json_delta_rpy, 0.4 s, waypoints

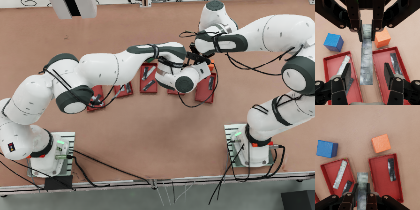R 399 -283 185, -1 0 -100, -45 -89 0, 19. L 338 -254 183, 64 -31 -70, -45 -90 -1, 57. Camera -308 -25 1214, 40 -2 -92, -5 -100 0

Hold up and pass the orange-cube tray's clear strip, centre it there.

{"right": {"position": {"x": -0.6, "y": -0.4, "z": -0.6}, "rotation": {"roll": 0.1, "pitch": -0.3, "yaw": -0.1}, "grip": 0.00}, "left": {"position": {"x": -0.9, "y": -1.0, "z": -1.0}, "rotation": {"roll": -0.1, "pitch": 0.3, "yaw": -0.2}, "grip": 0.62}}
